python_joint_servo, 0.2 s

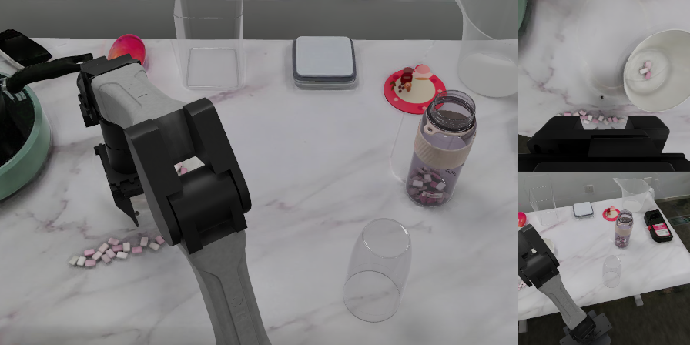R joints 11 118 94 -64 0 8, 348 74 54, 3 1 -100, 5 -100 0, 25. Camera -285 103 941, 59 -19 -79, -31 -95 0
arm.servo_j([0.194, 2.064, 1.638, -1.118, 0.003, 0.142])
arm.gripper.move(0.025)

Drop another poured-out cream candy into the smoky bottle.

arm.servo_j([0.195, 2.073, 1.642, -1.118, 0.002, 0.153])
